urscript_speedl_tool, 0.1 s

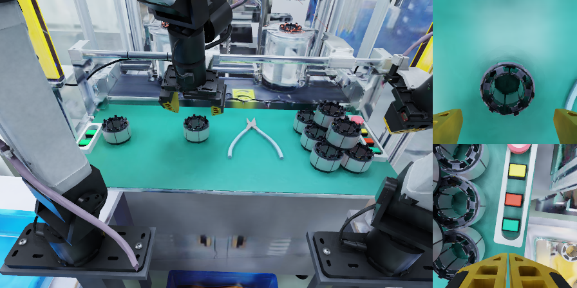R 362 310 427, -7 93 36, 99 3 10, 0. L -39 310 487, 3 96 28, 99 1 -12, 72. Camera 376, 1 64 77, 100 -2 0

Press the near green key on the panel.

speedl(in_tool([0.002, -0.003, 0.002, 0.00, 0.00, 0.00]), a=5) # right
rq_move(255) # right
speedl(in_tool([0.000, 0.000, 0.000, 0.00, 0.00, 0.00]), a=5) # left
rq_move(58) # left
